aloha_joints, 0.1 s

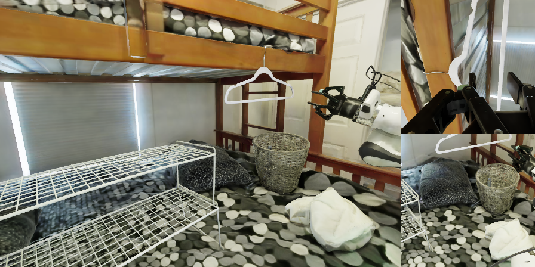R joints 65 -90 -87 -114 -134 199 -46, 549 -292 508, 94 21 27, 27 4 -96, 43. Camera 75 526 545, 84 -49 -21, -51 -86 -2
[1.140, -1.577, -1.522, -1.990, -2.331, 3.481, -0.795, 0.49]

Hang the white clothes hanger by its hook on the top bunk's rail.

done
